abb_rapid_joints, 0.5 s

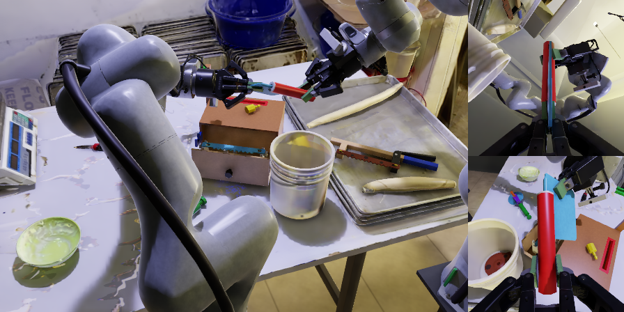R joints -4 8 7 -125 66 115 -135, 534 -88 255, 1 84 -55, 99 7 12, 27. L joints 30 45 -38 -95 -54 87 -9, 547 38 290, -42 -91 -1, 67 -31 67, 4. Camera -482 407 966, 74 -22 -64, -29 -96 -1
T_ROB_R: MoveAbsJ [-3.9,7.9,6.8,-125.4,65.6,115.3,-134.6], vmax, fine, tool0;
T_ROB_R: g_MoveTo 26.9;
T_ROB_L: MoveAbsJ [29.9,45.1,-38.2,-94.7,-54.0,87.1,-9.1], vmax, fine, tool0;
T_ROB_L: g_MoveTo 4.3;

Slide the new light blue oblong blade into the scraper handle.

T_ROB_R: MoveAbsJ [-3.8,7.9,6.8,-125.4,65.6,115.4,-134.6], vmax, fine, tool0;
T_ROB_R: g_MoveTo 0.5;
T_ROB_L: MoveAbsJ [28.3,46.4,-38.4,-94.2,-54.3,89.1,-8.7], vmax, fine, tool0;
T_ROB_L: g_MoveTo 0.5;
